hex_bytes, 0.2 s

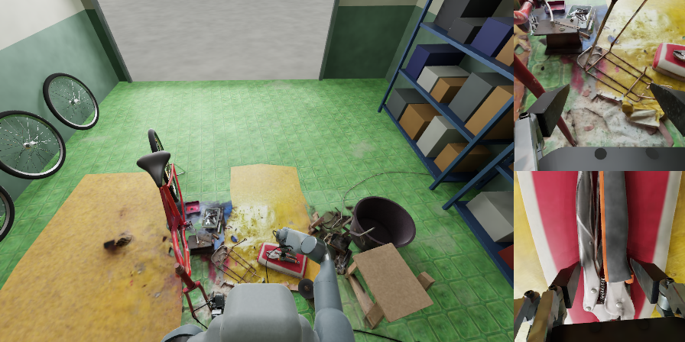R 161 1487 578, 0 100 -1, -29 -1 -96, 60. L -191 1282 319, -8 58 81, 100 0 10, 89. Camera 1548, -1 74 67, 100 1 0

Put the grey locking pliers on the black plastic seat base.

7F87F67FE8157FA7FF3FC8008008008008008001D2
